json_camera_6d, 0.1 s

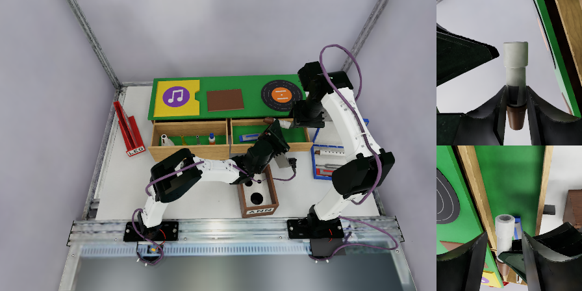R 269 -87 870, 9 31 95, -6 95 -30, 42. L 211 -76 888, 61 -66 44, -33 30 90, 23. Camera 956, -2 -50 -87
{"right": {"position": [0.269, -0.087, 0.870], "rotation": [0.994, 0.032, -0.105, -0.062, 0.952, -0.301], "gripper": 0.042}, "left": {"position": [0.211, -0.076, 0.888], "rotation": [0.719, 0.695, 0.034, -0.328, 0.296, 0.897], "gripper": 0.023}}

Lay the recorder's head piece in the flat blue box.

{"right": {"position": [0.264, -0.083, 0.882], "rotation": [0.990, 0.056, -0.127, -0.091, 0.952, -0.292], "gripper": 0.042}, "left": {"position": [0.210, -0.075, 0.889], "rotation": [0.718, 0.695, 0.031, -0.330, 0.300, 0.895], "gripper": 0.012}}
